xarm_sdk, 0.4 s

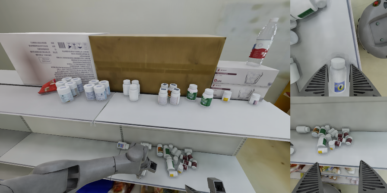R 351 -258 131, 67 1 -74, -1 -100 -2, 119. L 485 49 28, 23 -1 -97, -92 31 -22, 68. Base. Camera 58 24 855, 87 0 -50, 0 -100 0
right.set_servo_cartesian([351.5, -257.6, 130.5, -178.1, -42.0, -1.6])
right.set_gripper_position(840)
left.set_servo_cartesian([485.5, 48.6, 28.0, -167.0, 3.8, -107.6])
left.set_gripper_position(479)
base.move(0.0, 0.0, 0.0)

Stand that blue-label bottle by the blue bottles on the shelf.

right.set_servo_cartesian([351.4, -257.7, 130.3, -178.2, -41.9, -1.5])
left.set_servo_cartesian([484.1, 25.1, 30.5, -166.3, 9.7, -106.1])
left.set_gripper_position(418)
base.move(-0.1, 0.1, 0.0)
